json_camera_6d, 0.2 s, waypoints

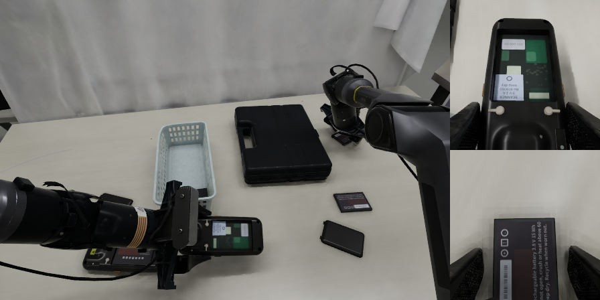R 361 -47 780, 43 44 79, 52 59 -61, 67. L -40 151 469, 66 30 69, 1 91 -41, 69. Camera 516, 0 -73 -69
{"right": {"position": [0.361, -0.047, 0.780], "rotation": [0.738, -0.675, -0.019, 0.523, 0.590, -0.615], "gripper": 0.067}, "left": {"position": [-0.040, 0.151, 0.469], "rotation": [0.751, -0.274, -0.601, 0.006, 0.913, -0.408], "gripper": 0.069}}

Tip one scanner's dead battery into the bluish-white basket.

{"right": {"position": [0.361, -0.047, 0.780], "rotation": [0.738, -0.675, -0.018, 0.523, 0.589, -0.616], "gripper": 0.066}, "left": {"position": [-0.027, 0.178, 0.471], "rotation": [0.678, -0.473, -0.563, 0.046, 0.791, -0.610], "gripper": 0.058}}
